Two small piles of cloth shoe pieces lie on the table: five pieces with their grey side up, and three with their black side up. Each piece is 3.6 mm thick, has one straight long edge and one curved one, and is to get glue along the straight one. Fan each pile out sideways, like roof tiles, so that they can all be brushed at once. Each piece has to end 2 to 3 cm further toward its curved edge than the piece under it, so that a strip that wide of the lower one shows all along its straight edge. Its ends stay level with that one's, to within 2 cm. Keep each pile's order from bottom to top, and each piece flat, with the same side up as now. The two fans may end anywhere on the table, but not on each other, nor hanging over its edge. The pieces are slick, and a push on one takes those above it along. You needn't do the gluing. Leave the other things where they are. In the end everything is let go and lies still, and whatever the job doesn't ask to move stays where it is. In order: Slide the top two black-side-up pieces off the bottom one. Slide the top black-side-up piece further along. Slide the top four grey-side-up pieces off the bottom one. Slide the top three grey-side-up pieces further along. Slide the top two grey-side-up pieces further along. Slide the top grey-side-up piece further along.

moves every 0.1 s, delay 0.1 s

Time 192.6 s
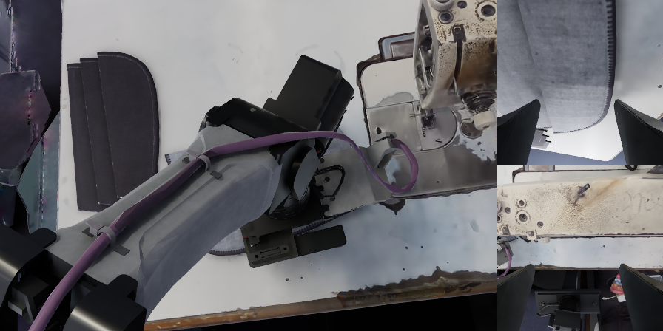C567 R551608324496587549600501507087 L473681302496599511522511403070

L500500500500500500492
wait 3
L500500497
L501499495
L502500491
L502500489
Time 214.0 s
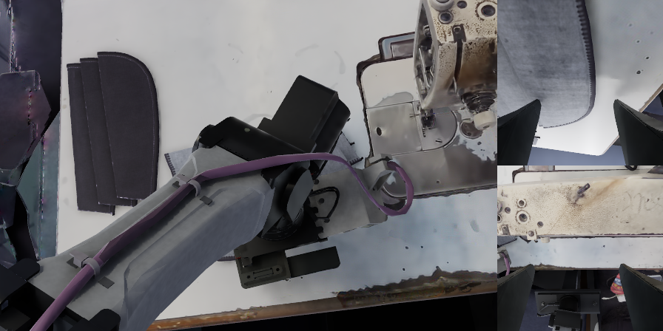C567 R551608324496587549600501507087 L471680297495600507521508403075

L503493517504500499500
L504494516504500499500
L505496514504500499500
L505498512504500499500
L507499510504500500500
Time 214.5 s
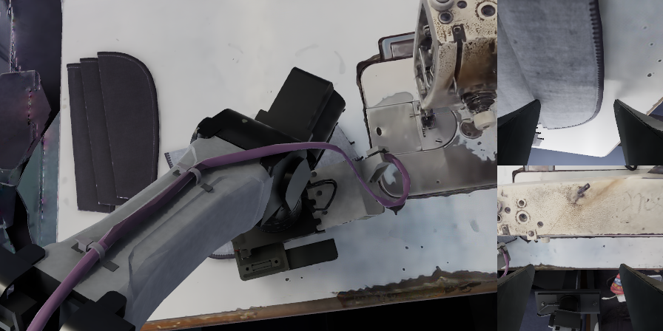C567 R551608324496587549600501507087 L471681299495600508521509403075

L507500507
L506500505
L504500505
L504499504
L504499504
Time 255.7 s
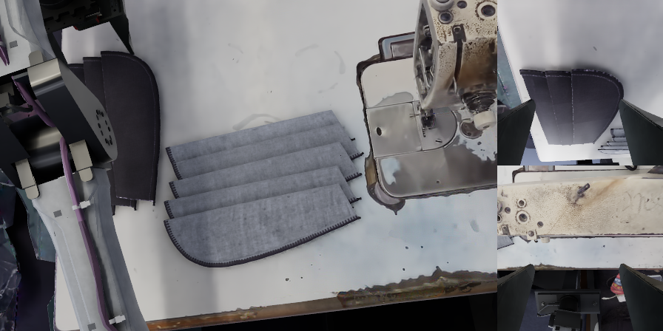C567 R551608324496587549600501507087 L423677358508600500598492519086

L500503500
L500503500
L500503500
L500502500
L500502500
L500502500
L500502500
L500502500
L500502500
L500502500
L500502500
L500502500
L500502500
L500500500
L500492499501500500500
L500480498503501501500
L500465496505501502500
L500448496509501503500
L500432491511502504500
L502425485513502504500
L504426479512503505500
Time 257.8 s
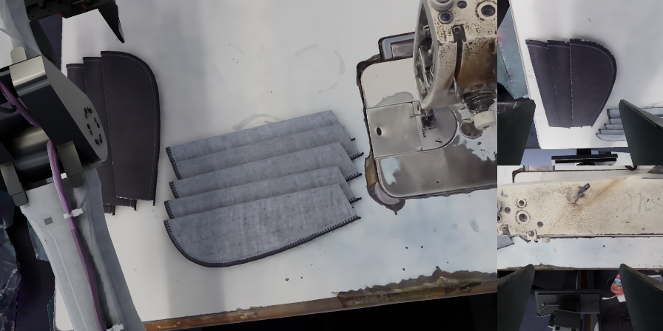C567 R551608324496587549600501507087 L423659355506599509598493519086

L506429471511504504500
L507434466511504505500
L508438460511504505500
L509441456511504505500
L510447453511504505500
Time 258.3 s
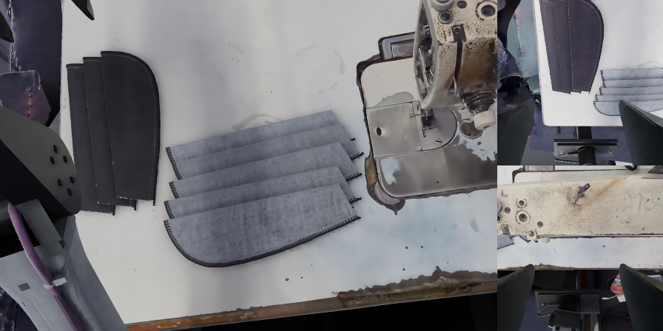C567 R551608324496587549600501507087 L427628340501596527599495515086

L510455452511504505500
L510464451510504505500
L510472453509504505500
L509479457508503505500
L508486463506503504500
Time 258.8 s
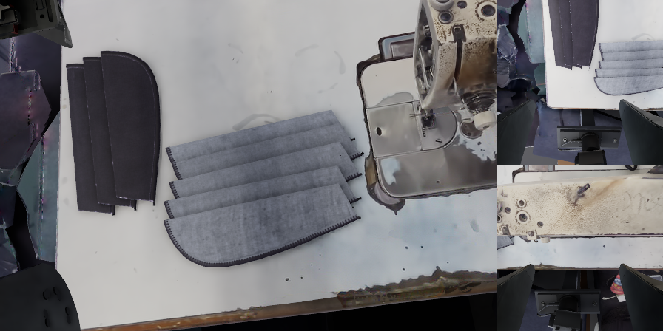C567 R551608324496587549600501507087 L432612320496591542599499511086

L506492469504503503500
L503497476503502503500
L501501485501502502500
L499504493
L497506497
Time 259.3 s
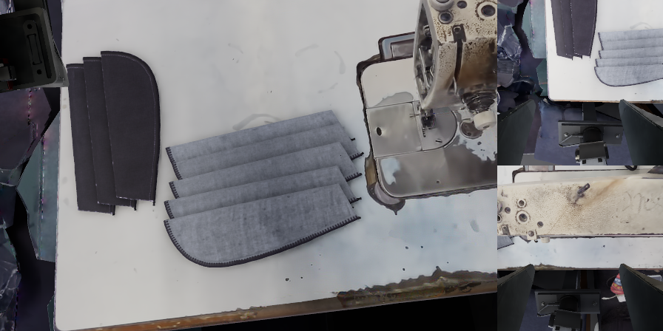C567 R551608324496587549600501507087 L434608312495588547599501510086

L497507498
L497506499
L498506499
L498506499
L498504499
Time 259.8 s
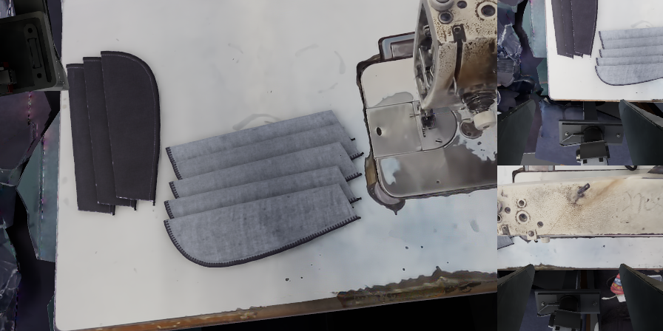C567 R551608324496587549600501507087 L433610312495589545600501510086

L498501499
hold
hold
hold
hold
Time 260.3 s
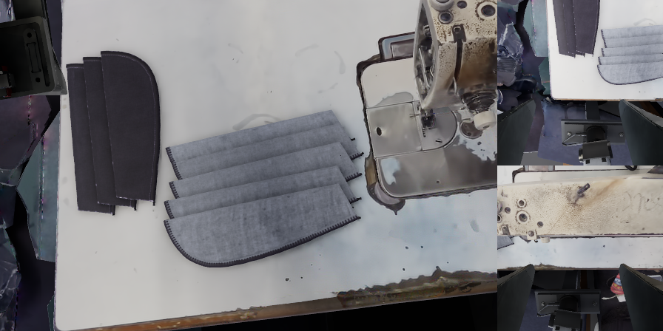C567 R551608324496587549600501507087 L433610312494589545600502509086

hold
hold
hold
hold
hold
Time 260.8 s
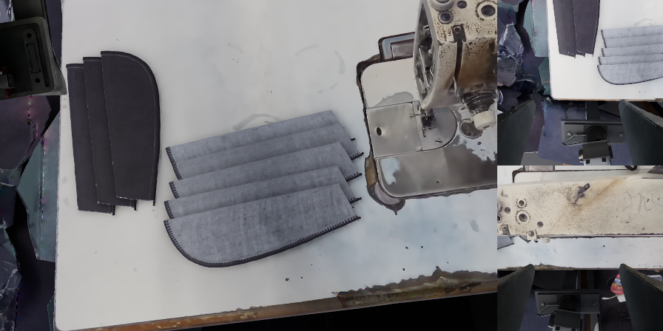C567 R551608324496587549600501507087 L433610312495589545600502509086

hold
hold
hold
hold
hold
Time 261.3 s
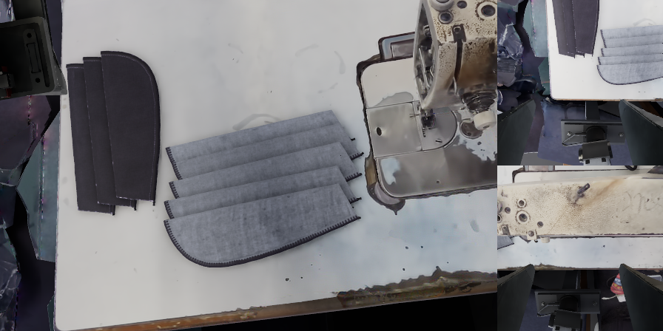C567 R551608324496587549600501507087 L433610312495589545600501509086

done
